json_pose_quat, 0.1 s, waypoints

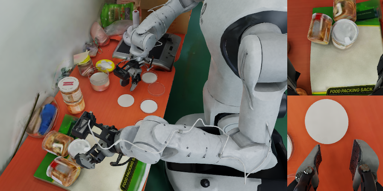R 403 -68 49, 26 43 -87, 82 -57 -3, 44. L 454 352 233, 79 -20 -58, -24 -97 0, 120. Camera 250 700 892, 7 -65 -76, -99 -10 0
{"right": {"position": [0.403, -0.068, 0.049], "rotation": [0.135, -0.858, -0.445, -0.220], "gripper": 0.044}, "left": {"position": [0.454, 0.352, 0.233], "rotation": [0.056, 0.882, -0.109, 0.455], "gripper": 0.120}}

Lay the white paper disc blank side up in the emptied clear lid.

{"right": {"position": [0.416, -0.064, 0.046], "rotation": [0.117, -0.876, -0.417, -0.211], "gripper": 0.031}}
